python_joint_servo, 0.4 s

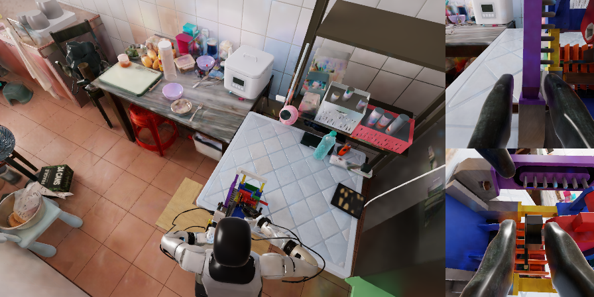R joints -20 -57 41 -24 -13 2 -2, 279 -59 111, 69 68 -25, 49 -20 85, 24. L joints -39 51 -82 -14 -35 -24 57, 289 38 100, 94 -34 -3, -35 -94 -4, 28. Camera -139 36 1199, 57 3 -82, 8 -100 2
right.servo_j([-0.351, -0.995, 0.718, -0.417, -0.230, 0.031, -0.030])
right.gripper.move(0.024)
left.servo_j([-0.675, 0.888, -1.431, -0.244, -0.604, -0.411, 1.001])
left.gripper.move(0.028)

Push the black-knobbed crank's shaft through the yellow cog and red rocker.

right.servo_j([-0.206, -1.148, 0.643, -0.493, -0.195, -0.064, -0.109])
left.servo_j([-0.586, 0.967, -1.474, -0.359, -0.485, -0.426, 1.076])
left.gripper.move(0.031)
